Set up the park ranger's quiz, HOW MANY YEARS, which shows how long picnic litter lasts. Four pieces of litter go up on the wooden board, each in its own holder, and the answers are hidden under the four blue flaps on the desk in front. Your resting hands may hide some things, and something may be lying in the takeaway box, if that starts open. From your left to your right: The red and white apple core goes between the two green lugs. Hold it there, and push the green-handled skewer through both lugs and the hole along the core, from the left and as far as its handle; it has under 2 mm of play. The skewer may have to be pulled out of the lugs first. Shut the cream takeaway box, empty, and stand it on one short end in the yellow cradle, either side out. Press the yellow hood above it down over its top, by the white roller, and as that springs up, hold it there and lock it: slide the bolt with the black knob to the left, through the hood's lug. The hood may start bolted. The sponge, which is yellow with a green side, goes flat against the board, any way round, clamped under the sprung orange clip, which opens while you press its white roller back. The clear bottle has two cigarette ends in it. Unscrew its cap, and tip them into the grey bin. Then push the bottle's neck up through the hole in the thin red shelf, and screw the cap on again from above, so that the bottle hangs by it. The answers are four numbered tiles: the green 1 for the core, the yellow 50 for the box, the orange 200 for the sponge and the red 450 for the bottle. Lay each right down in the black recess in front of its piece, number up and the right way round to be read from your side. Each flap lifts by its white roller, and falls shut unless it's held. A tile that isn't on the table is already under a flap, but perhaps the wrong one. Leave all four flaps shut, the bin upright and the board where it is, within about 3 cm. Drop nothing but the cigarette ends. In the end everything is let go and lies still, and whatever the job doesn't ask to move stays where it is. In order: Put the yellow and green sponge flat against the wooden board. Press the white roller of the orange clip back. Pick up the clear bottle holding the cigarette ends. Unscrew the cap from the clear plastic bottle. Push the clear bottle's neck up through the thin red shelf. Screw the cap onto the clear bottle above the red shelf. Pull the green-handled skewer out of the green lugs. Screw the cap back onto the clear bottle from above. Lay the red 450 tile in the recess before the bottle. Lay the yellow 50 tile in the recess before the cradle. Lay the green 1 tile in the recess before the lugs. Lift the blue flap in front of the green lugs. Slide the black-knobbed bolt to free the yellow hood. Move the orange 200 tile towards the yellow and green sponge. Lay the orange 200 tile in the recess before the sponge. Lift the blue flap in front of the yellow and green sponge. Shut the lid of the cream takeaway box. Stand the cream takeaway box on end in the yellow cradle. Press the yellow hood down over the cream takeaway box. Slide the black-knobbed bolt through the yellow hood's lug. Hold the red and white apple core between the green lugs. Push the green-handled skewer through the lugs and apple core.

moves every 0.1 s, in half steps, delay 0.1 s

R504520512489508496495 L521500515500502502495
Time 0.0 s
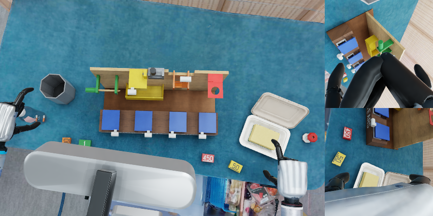C580 R581719245457573553505444582104e595653170 L400704285567561542505440580102e361645213

R506542525478514491495 L541498530501504504495
R502558540470520489494 L578494544499510504490
R505570548463524486495 L597494552499512506491
R498574551462526488493 L615488551499516506487
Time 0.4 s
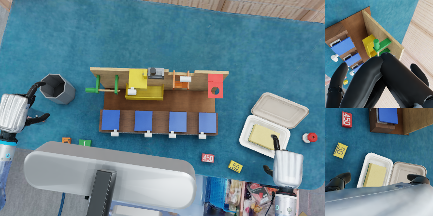C580 R585729250473586543512459590097e595654175 L410704291566564539511441580091e362645218

R496574553462526488495 L619486548497516509491
R493572556464526489494 L624482541498518510487
R493568556466524489500 L627484533498518510491
R496558551470522491495 L629486524500520512488
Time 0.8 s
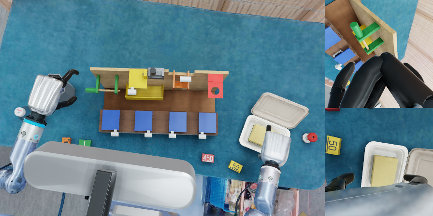C580 R587746259491598518527485595087e594662190 L434701301564570531525443578071e368646231

R499550547476518490500 L632488516500522512491
R502536536482514491500 L630490506500522514487
R502528526487512494500 L632490500501524516491
R502512514495506497500 L634492491501524518486
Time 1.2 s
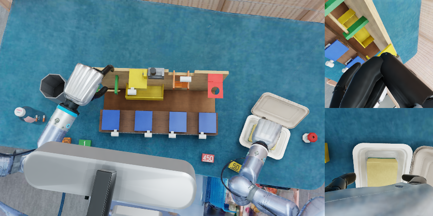C580 R587756267499600501538499592083e588670207 L460699304559578523543446573050e378646246

R499502506 L634494487501524520489
L632502479501524518486
L628508480503522520490
L618516479501518522487
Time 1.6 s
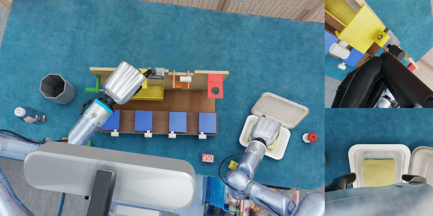C580 R588757268500600500540500592083e587671209 L486699302550585516561453563027e396643258

L610518481501516520490
L588520482501514518493
L574518482501510516500
L555514487502506512495
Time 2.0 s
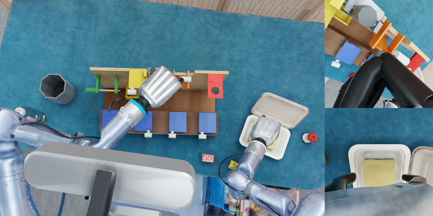C580 R587757268500600500540500592083e587671209 L506703299538592512574462556008e415641264

L543510487501506508500
L519506493499504506500
L506502497
hold
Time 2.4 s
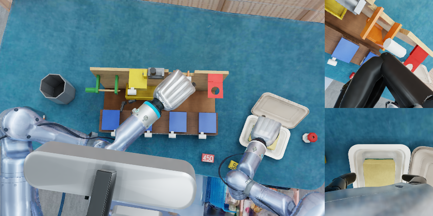C580 R587757268500600500540500592083e587671209 L513705296533594511578466553000e423640264

hold
hold
R500516500
R500530500
R500532498
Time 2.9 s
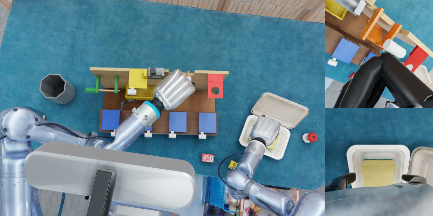C580 R587759268500600501540499592083e586672209 L513705297533594511578466553000e423640264

R500526498
R500520498
R500514498
R502512498498500500495
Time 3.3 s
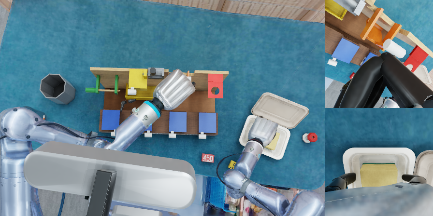C580 R587763268500600501540499592083e585676209 L513705297533594511578466553000e423640264

R500514498498500500495
R500516498
R500516500
R500510500
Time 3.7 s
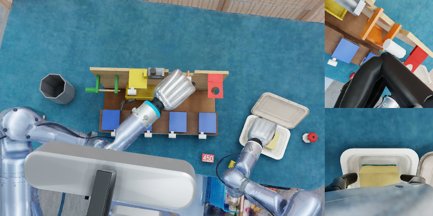C580 R587766268500600500540500592077e584677209 L513705297533594511578466553000e423640264

R500506498500500500481
R500502498500500500481
R500502498500500500495
hold
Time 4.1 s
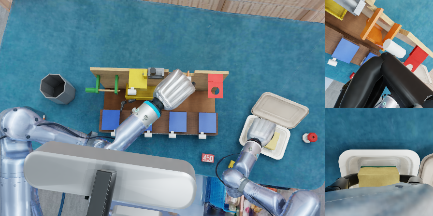C580 R587767268500600500540500592059e584678209 L513705297533594511578466553000e423640264

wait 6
R500474500
R500450500
R505436507501500506500
R502436512502500512500
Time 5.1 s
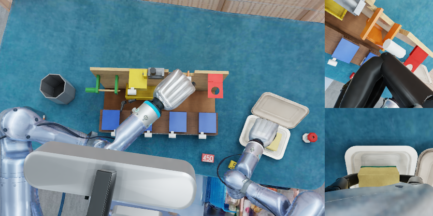C580 R588761267499600499540501592059e586673208 L513705297533594511578466553000e423640264

R505456517505502530500
R505480519505502548500
R505482507500506553500
R496474503496506551500
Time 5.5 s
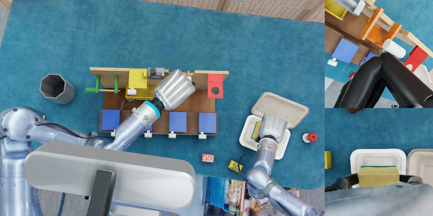C580 R588755270473596502541510591059e592658203 L513705297533594511578466553000e423640264

R482466503494512550500
R476462500492518550500
R469458509495524545500
R472456513494530539500
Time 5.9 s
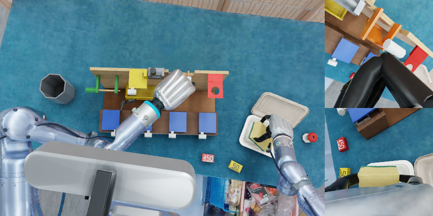C580 R584749269440580503544530584059e593643200 L513705297533594511578466553000e423640264

R472456517493536535500
R475456520495540531500
R474460516496542527500
R474462514496544525500
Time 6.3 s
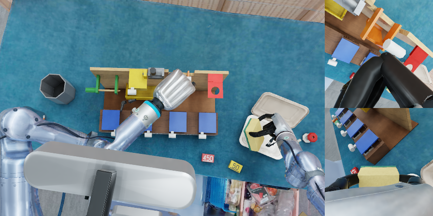C580 R578741271425564517554546570059e589632205 L513705297533594511578466553000e423640264

R467466509494546525500
R461466510496546525500
R455470507498546525500
R453472507498544525500
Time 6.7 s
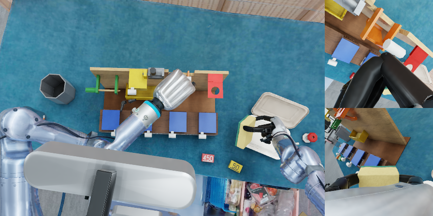C580 R571734274425548545566561544059e584625208 L513705297533594511578466553000e423640264

R451476510499544522500
R452478516501546520500
R454482515503544518500
R454486519505544519500
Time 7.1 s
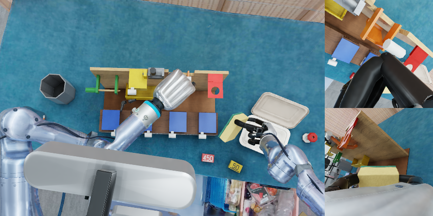C580 R563729276440536571566572519059e583624209 L513705297533594511578466553000e423640264

R457494523509542521500
R458500527514542522500
R458510527515536528500
R458516527515530534500
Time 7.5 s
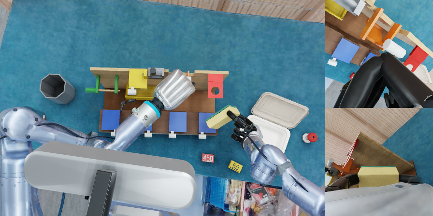C580 R555728282463521591557582504059e584630212 L513705297533594511578466553000e423640264

R460518529516528540500 L502508512
R458520531517526544500 L502518524
R465522536511528545500 L498524529
R468522539507528545500 L498524529500498500500
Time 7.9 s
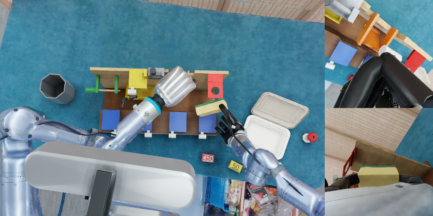C580 R548733288481503598532595503059e588643212 L513707300533594512578466553000e423641265

R473518545502526540500 L500522528
R474518543499524535500 L500524526
R478510538498518525500 L497530523
R478506530497512519500 L495532519
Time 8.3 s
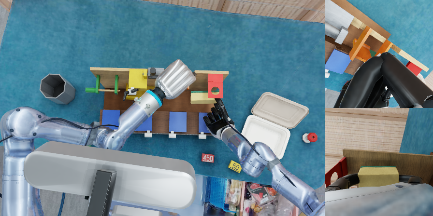C580 R544737295499499600508600501059e589654212 L514709306534593513577465553000e423644265

R489500518499506508500 L495524509
R495498507 L494514501
R496496503 L496510499
R496496503 L496510499
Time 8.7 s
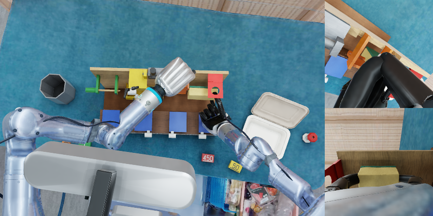C580 R542738298505501600500600499059e587656214 L514712308534593513577465553000e423646265

R496496503 L495510497
R496496503 L495510497
R496498501 L496506499
L496504501
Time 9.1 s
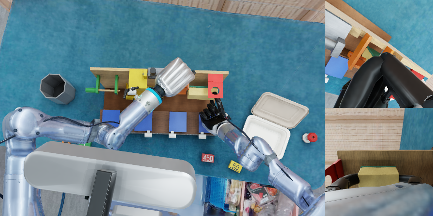C580 R541738299504501600500600499059e587656215 L514713308533593512577465553000e423647265

hold
hold
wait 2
R499496518
R497494535498500500500
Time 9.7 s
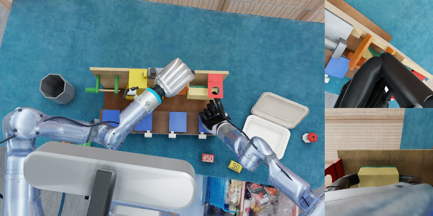C580 R541738299504501600500600499059e587656215 L514713308533594512577466553000e423647265

R476494530
R460496514
R446500502
R448498502
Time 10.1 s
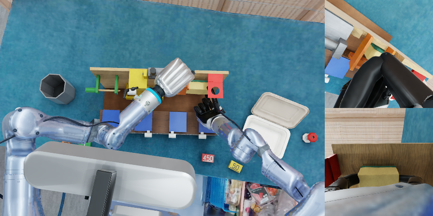C580 R535737304505501600500600499059e583657221 L514713308533594512577466553000e423647265

R464500502
R470500503
R476500502
R476498500
